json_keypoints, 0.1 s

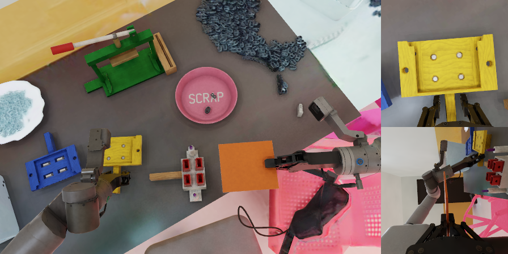R 264 -213 189, 27 96 1, 0 1 -100, 3. L 392 124 23, 40 -13 -91, -30 -95 0, 35. Camera 168 -52 855, 32 -5 -95, -32 -95 -6
{"right": {"points": [232.1, -328.6, 188.5, 264.2, -213.0, 200.7, 264.3, -212.9, 177.8]}, "left": {"points": [344.3, 138.9, 132.3, 383.6, 97.7, 23.2, 400.0, 150.0, 23.1]}}

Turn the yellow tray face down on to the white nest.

{"right": {"points": [232.0, -328.6, 188.5, 264.3, -213.1, 199.2, 264.3, -212.9, 179.2]}, "left": {"points": [344.6, 139.7, 130.9, 389.9, 115.0, 22.1, 395.8, 134.0, 22.1]}}
